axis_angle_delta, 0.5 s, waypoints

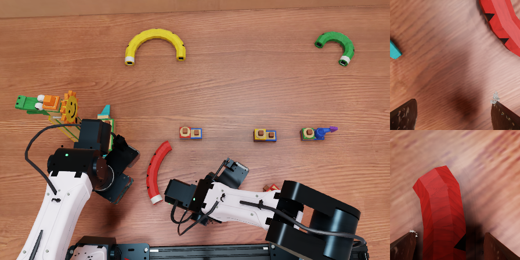R 174 -50 15, 39 -29 -87, -58 -82 1, 55. L 175 230 101, 5 -3 -100, -56 -83 0, 59. Camera 19 24 908, 34 1 -94, -2 -100 -1

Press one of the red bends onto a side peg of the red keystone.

right position: 0.4 -0.1 0.1; rotation: -0.13 -0.88 0.45 1.1; gripper: 5.4
left position: 0.0 0.0 0.0; gripper: 5.9
